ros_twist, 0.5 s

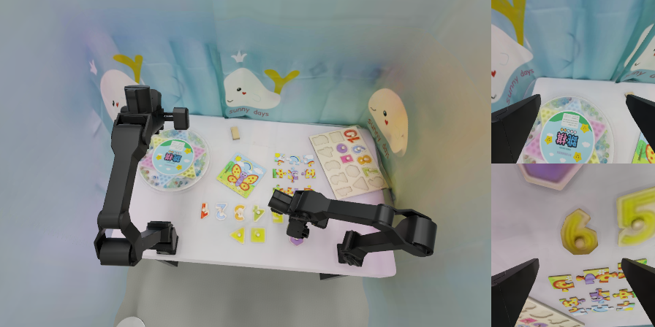R 137 -141 46, 32 -10 -94, 29 96 0, 84. L 351 316 299, 78 2 -62, 2 -100 -1, 86. Camera -149 42 953, 46 1 -89, 5 -100 1

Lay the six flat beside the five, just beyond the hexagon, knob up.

right_twist: {linear: {x: 0.095, y: -0.034, z: 0.092}, angular: {x: 0.47, y: -0.04, z: -0.94}}
right_gripper: {position: 0.086}
left_twist: {linear: {x: 0.000, y: 0.000, z: 0.000}, angular: {x: 0.00, y: 0.00, z: 0.00}}
left_gripper: {position: 0.086}
